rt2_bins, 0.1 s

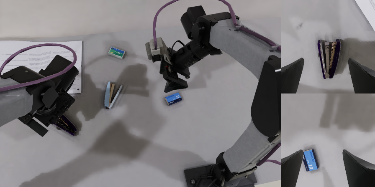R 307 -193 73, -7 65 -76, 99 -4 -12, 68. L 245 150 45, 23 25 -94, 71 -71 -2, 78. Camera 7 -7 715, 38 -15 -91, -18 -98 8

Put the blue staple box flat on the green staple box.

0 119 121 127 127 129 136 71 128 128 128 128 128 128 28
